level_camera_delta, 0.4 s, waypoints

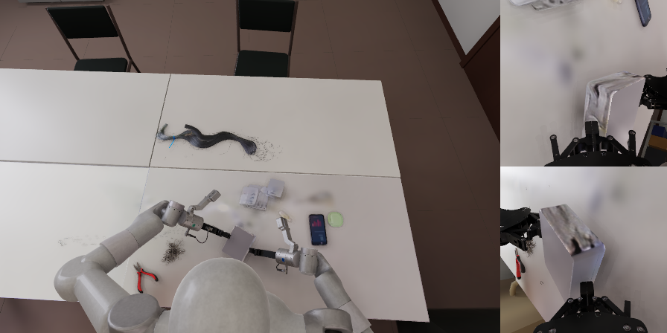R -1 1179 208, -76 59 25, 63 77 10, 0. L -105 1176 270, 73 67 -15, 56 -71 -43, 0. Camera 1232, -1 90 45, 100 1 0

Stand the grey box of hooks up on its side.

R498481496530478497500 L504482488523520487500
